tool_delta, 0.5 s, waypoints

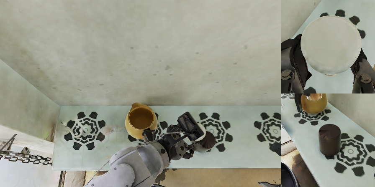R 356 566 36, -81 11 57, 57 0 82, 120. L 163 580 119, 77 43 47, 52 0 -86, 50. Camera 762, -1 91 41, 100 1 0

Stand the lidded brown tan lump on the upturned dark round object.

R500500500500500500501 L473537577497501501482
